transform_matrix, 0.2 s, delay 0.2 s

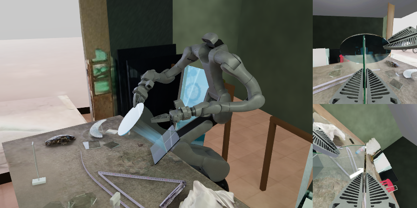R 572 109 346, 50 79 -36, 69 -11 72, 7. L 493 213 282, 98 -15 -15, -16 -99 -2, 6. Camera 1006 1690 959, -32 -88 -34, -94 34 0
right matrix: -0.524 0.689 0.500 0.572 0.603 -0.115 0.790 0.109 0.602 0.715 -0.355 0.346; gripper: 0.007
left matrix: 0.147 -0.158 0.976 0.493 -0.048 -0.987 -0.152 0.213 0.988 -0.025 -0.153 0.282; gripper: 0.006

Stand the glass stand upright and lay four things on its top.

right matrix: -0.699 0.431 0.571 0.530 0.605 -0.070 0.793 0.118 0.382 0.900 -0.212 0.356; gripper: 0.000
left matrix: -0.035 -0.130 0.991 0.477 -0.018 -0.991 -0.130 0.216 0.999 -0.023 0.032 0.269; gripper: 0.000
